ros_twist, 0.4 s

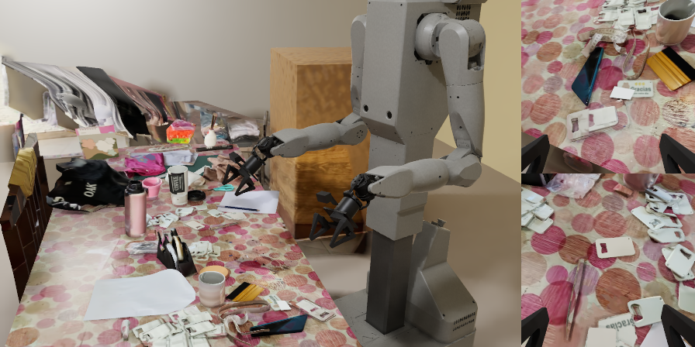R 584 -283 138, 76 -6 -65, 4 -99 14, 89. L 606 304 178, 81 12 -58, 1 -98 -19, 89. Base. Camera 1490 1396 889, -49 -80 -34, -85 53 0

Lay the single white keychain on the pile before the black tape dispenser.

right_twist: {linear: {x: 0.000, y: 0.000, z: 0.000}, angular: {x: 0.00, y: 0.00, z: 0.00}}
right_gripper: {position: 0.089}
left_twist: {linear: {x: 0.000, y: 0.000, z: 0.000}, angular: {x: 0.00, y: 0.00, z: 0.00}}
left_gripper: {position: 0.089}
cmd_vel: {linear: {x: 0.051, y: -0.002}, angular: {z: 0.058}}
